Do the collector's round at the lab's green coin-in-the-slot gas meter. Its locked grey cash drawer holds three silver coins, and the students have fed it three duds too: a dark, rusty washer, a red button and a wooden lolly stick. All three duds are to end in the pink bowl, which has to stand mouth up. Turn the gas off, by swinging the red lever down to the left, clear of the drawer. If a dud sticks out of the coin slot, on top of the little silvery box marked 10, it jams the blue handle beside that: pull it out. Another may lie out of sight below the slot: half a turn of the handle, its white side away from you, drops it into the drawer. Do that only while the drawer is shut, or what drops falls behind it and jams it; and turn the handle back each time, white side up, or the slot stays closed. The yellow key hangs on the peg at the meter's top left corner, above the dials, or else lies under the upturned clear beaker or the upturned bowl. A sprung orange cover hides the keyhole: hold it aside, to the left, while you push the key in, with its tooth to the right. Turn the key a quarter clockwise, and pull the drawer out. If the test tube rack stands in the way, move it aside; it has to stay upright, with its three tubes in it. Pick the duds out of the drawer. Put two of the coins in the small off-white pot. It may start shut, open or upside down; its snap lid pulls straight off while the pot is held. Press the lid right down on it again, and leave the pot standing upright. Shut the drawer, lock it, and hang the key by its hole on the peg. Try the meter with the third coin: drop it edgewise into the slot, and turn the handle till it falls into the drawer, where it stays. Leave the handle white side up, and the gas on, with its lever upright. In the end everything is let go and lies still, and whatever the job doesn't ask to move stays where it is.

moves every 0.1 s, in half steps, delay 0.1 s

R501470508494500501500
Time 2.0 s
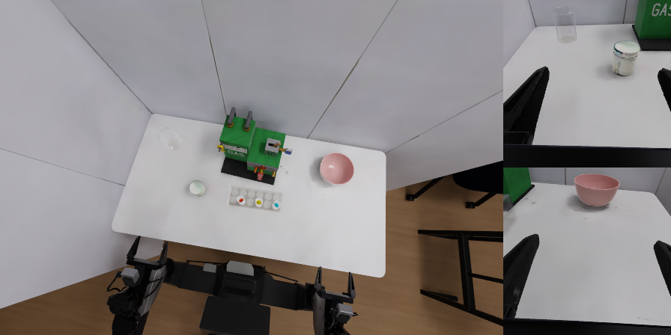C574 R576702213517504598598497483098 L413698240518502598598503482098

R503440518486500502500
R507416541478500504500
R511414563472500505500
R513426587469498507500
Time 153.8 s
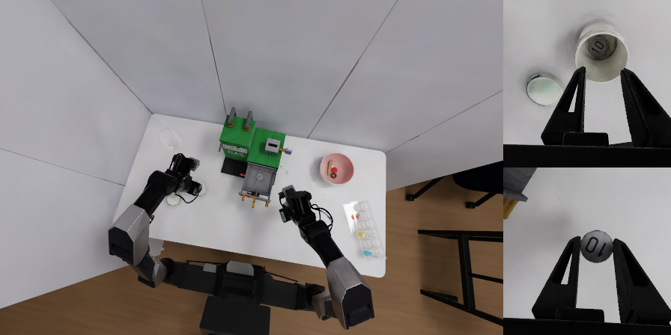C574 R538714271484590541593500536027 L442714292507598516592500462034

R536536449502508500490
R534536448502508500490 L517492507504506497500
R531538446502508500490 L537484514509510494500
R531536446502508500490 L547480516511514494500
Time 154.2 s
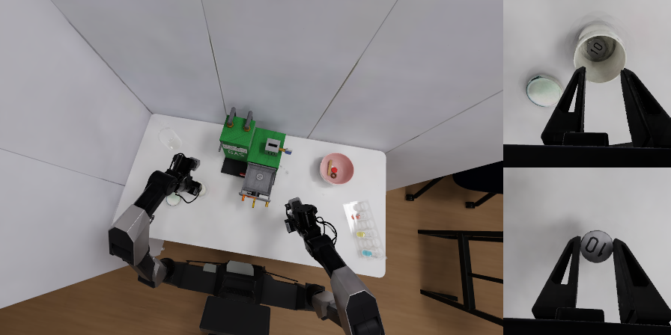C574 R545723261486590542595500532027 L443712293508598518592500460034

R528532451502506500490 L557476514515516491505
R524530453502506500490 L566474517517518491505
R523530455502506500490 L569472514517520491500
R517528467 L571468512517520491500
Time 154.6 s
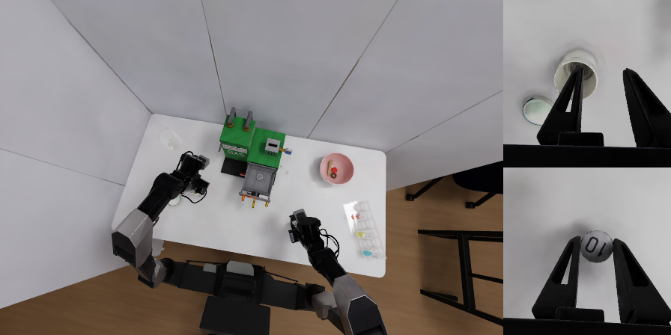C574 R549730252488590543596499529027 L454707296515595527587500451038

R513522482 L566472507513516492500
R508518490 L558476504511514492500
R507516493 L545482504509512492500
R503512495 L527490503505508495500
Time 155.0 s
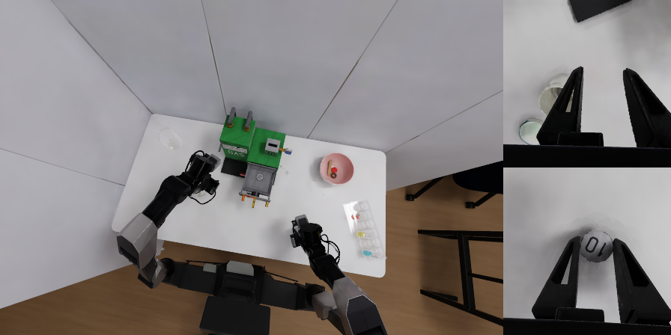C574 R551734248488589544596499527027 L466701297523591533582500442038

R502512498 L523492502506506497500
R502514498 L522494500504506497500
R502514498 L524492500504506497500
R502514498 L518494501504506497500
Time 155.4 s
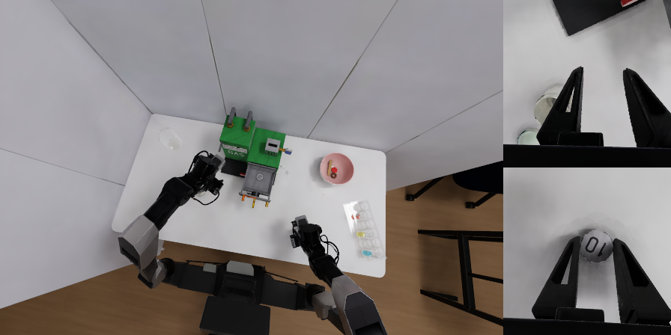C574 R551736248488589544596499527027 L470699297527589536579500439038

R502512500 L516496501504506497500
R502512498 L516496501
R502510498 L516494499502504498500
R502510498 L516494499504504497500
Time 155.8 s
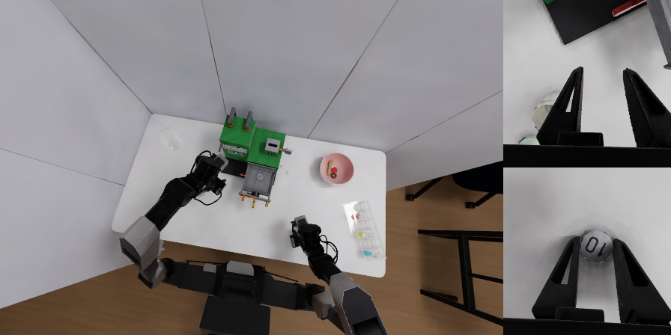C574 R551738248488589544596499527027 L473697297530588537578501437038

R502506500 L510500500
R502504498498502500514 L506502501
R502504498498502500512
R502504498498500500508
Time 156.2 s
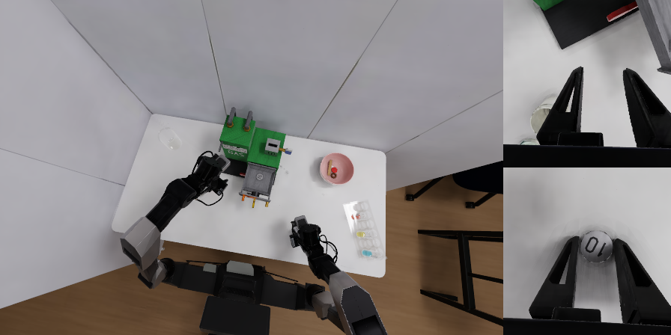C574 R551738248488589545596499527034 L475697297531587538577501436038

R502504498
R502504498
R502504498
R502504498
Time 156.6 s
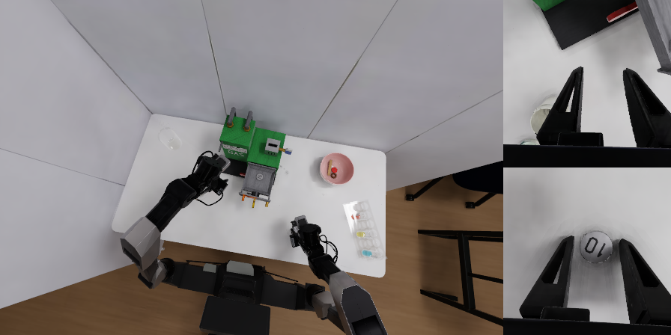C574 R551738248488589545596500527038 L475697297531587538577501436038

R502504498
R502504498
R502504498
R502504498
R502504498
R502504498
R502504498
R501474494500502498500 L525498506502504498500
R503444491 L553498513504506497500
R500444498 L546500510504506497500
R486442523523502502500 L550502508504506497500
R480448528528506499500 L561500510505506495500
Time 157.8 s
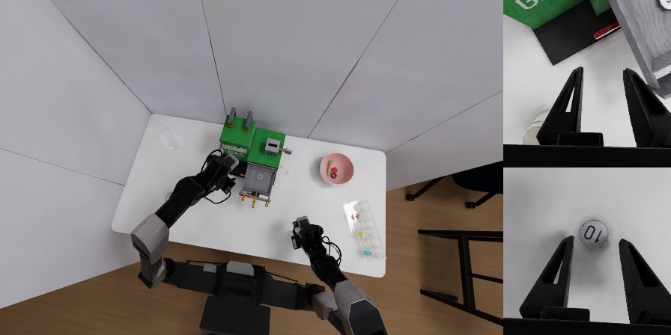C574 R552732247490590543597499525038 L483697299534586538574501433038

R473444529528504499500 L575498509507508495500
R468446528529504501500 L576506503505508495500
R465446530531504503500 L575508501505508493500
R466450526529504503500 L573508498505508495500
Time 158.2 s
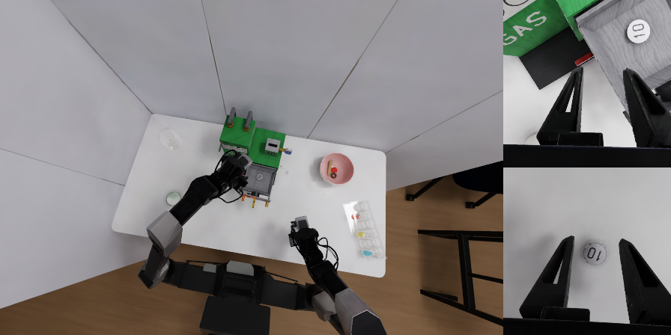C574 R549724252495581558598493518038 L496697300539583540571501429038

R463448523530504507500 L564508495505508495500
R463446519530504509500 L556508492503506495500
R466450514526504508500 L543506493503504495500
R477466506517502505500 L528504497
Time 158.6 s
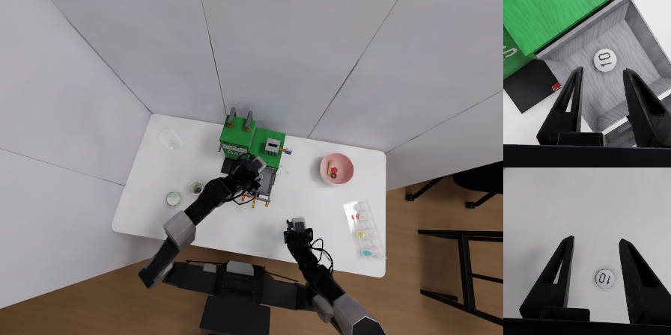C574 R543716257496569572599493512038 L508699299544580540567501426038

R481472505513500506500 L510502498
R483470505514502508500
R485472505514502508500 L498496502
R486474502511502506500 L498496502
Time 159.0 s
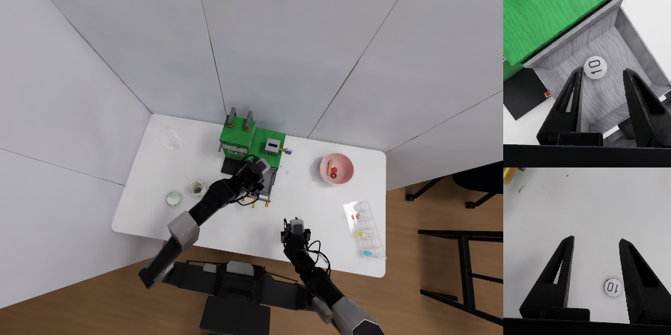C574 R540711258495563577599496510038 L510699298545580540566501425038

R488478502509502505500
R488478502509500505500
R488476502511502506500
R488476502511502506500
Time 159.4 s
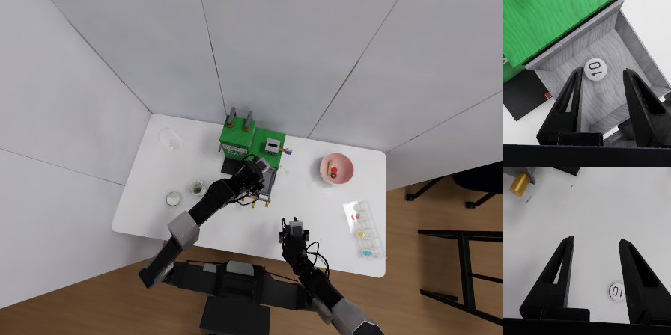C574 R539709258495559580600497508038 L510699299545580541566501425038

R490482502507500503500
R496490501
R498492500
R498492500
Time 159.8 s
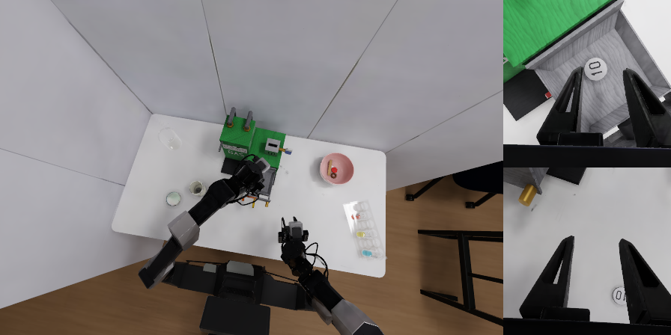C574 R538707258495557582600498507038 L510699299545580541566501425038

R498492500
R498492500
R498492500
R498494500
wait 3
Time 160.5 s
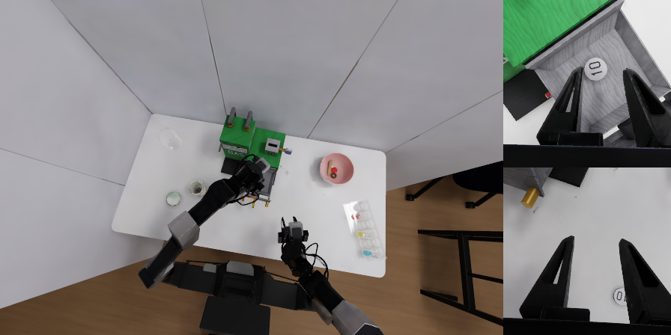C574 R537707258495556583600499507038 L510699299545580541567501425038

L501520508
L503540516
L500546512
L496538511
L497524507
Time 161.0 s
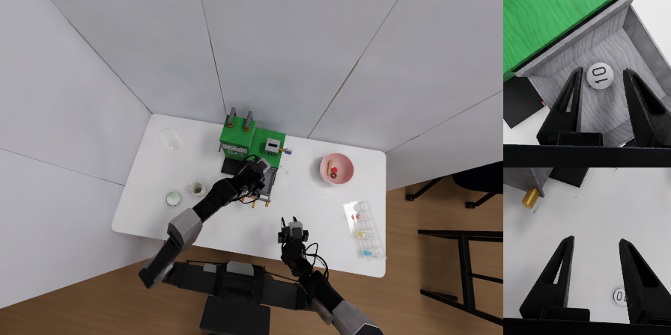C574 R537706258495556583600499507038 L511707301544580540567501426038

L497514505
L498506500500500500477
L498500500500502500477
L500496502502502498487
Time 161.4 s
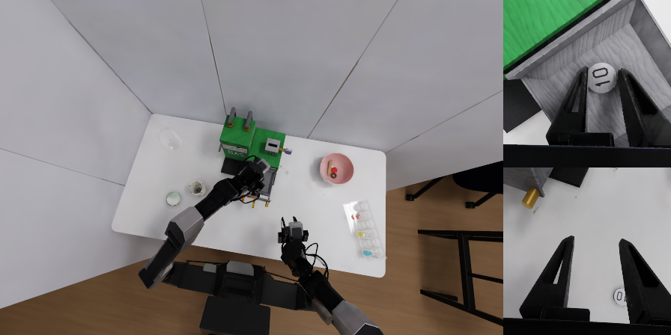C574 R537706258495556583600499507038 L511710301544580540567501426028

L498496502502500498490
L498496500500500500490
L498496500500500500490
L498482502
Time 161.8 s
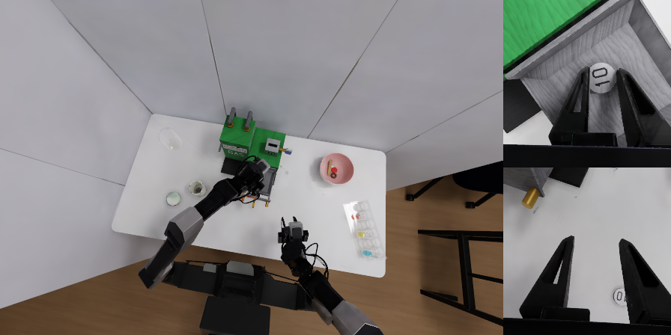C574 R537706258495556583600499507038 L511710301544580540566501425027

L496470499
L498458498
L500458498
L502478500
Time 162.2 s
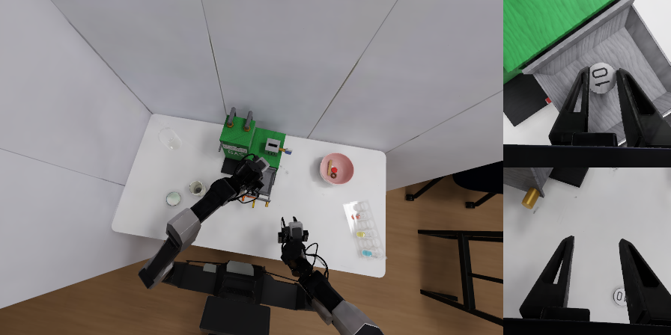C574 R537706258495556583600499507038 L510703301544580540567501425027

hold
L502506500
L502504500
L500506498
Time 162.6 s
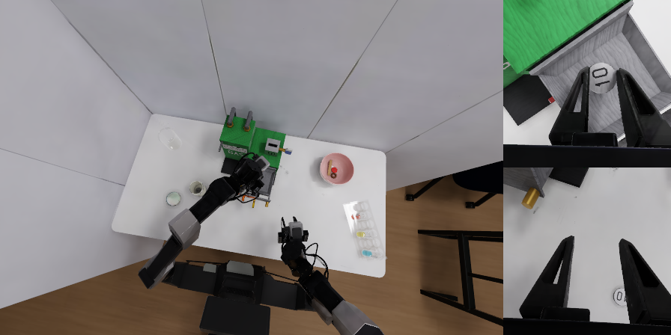C574 R537706258495556583600499507038 L510701301545580541567501425027

hold
hold
L502494500
L502494500
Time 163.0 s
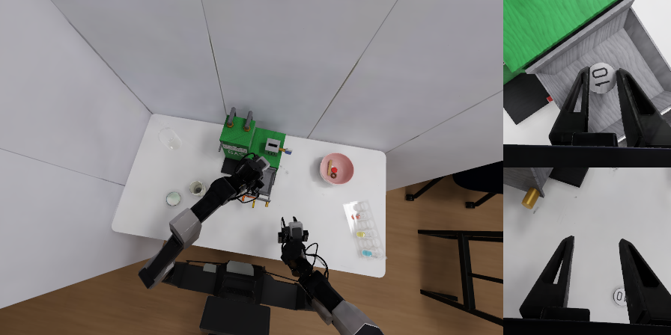C574 R537706258495556583600499507038 L510702301544580540566501425027

hold
hold
L498504500
hold
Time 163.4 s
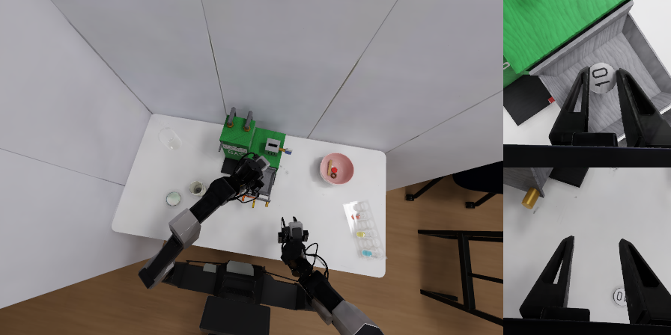C574 R537706258495556583600499507038 L510701301545579541567501425024

L500502500500500500494
hold
hold
hold
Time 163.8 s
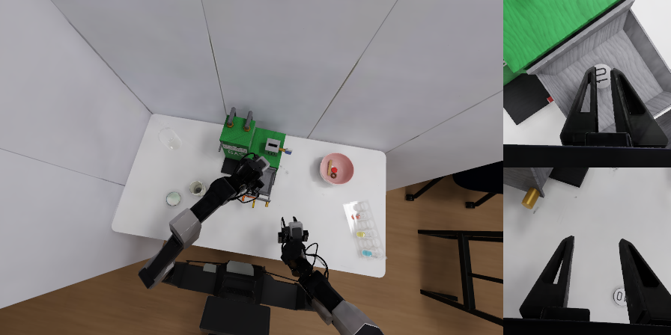C574 R537706258495556583600499507038 L510702301544580540567501425016

hold
L500514500498500500523
L500532498494500501523
L497542496494500503514
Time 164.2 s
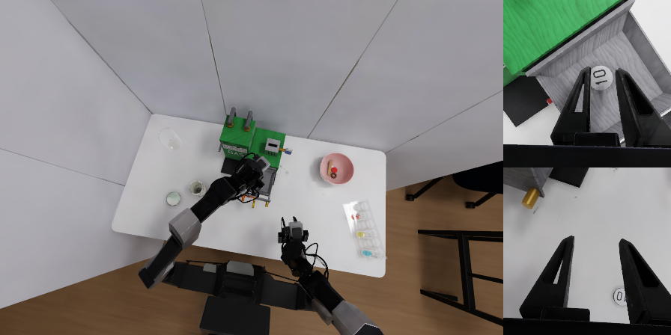C574 R537706258495556583600499507038 L511703301545580540566500425031

L496540499
L496532501
L496528501
L496516501500498500477
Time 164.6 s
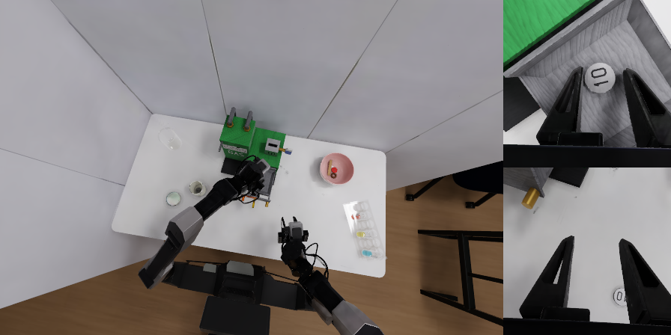C574 R537706258495556583600499507038 L511710301544581538566500425038

L496508501500498500477
L496506501498500502486
L496504501498500502489
L496504501498500502489
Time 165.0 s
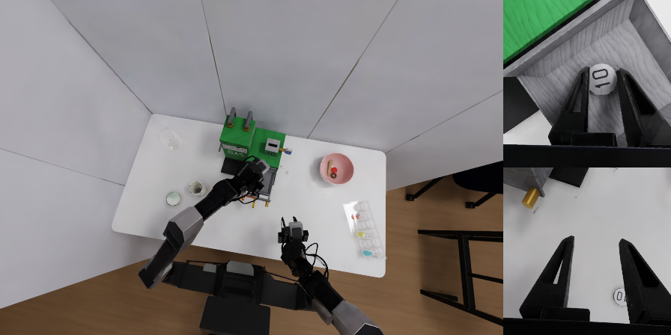C574 R537706258495556583600499507038 L511711301544581539566500425027

L498506500500500500489
L496490501
L496474499
L498460498
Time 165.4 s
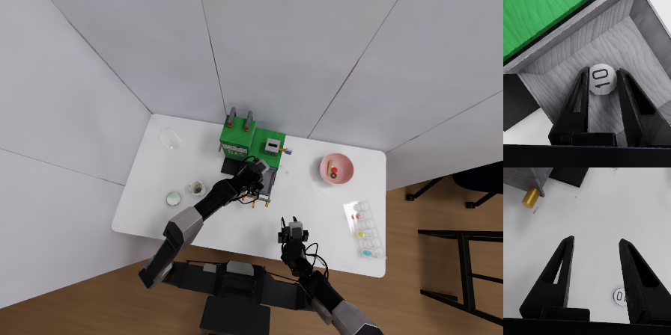C574 R537706258495556583600499507038 L510710300544581539566500425027

L500456500
L500474500
L502490502
hold
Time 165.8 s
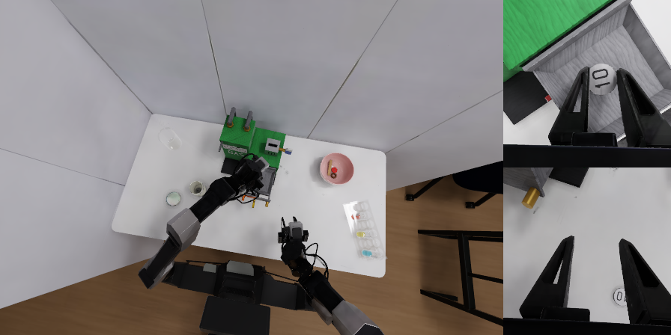C574 R537706258495556583600499507038 L510703300544581539566500425027

hold
hold
hold
L480486487496496503490
L457474473493492507490
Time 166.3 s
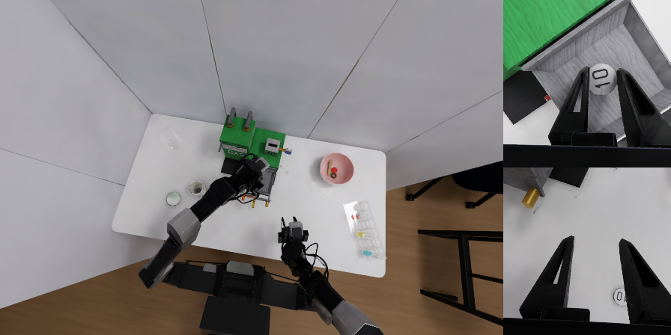C574 R537706258495556583600499507038 L509704300544581539567500425027

L439464466491488508490
L436460468493486507490
L436468470493488507490
L433480477491488508490
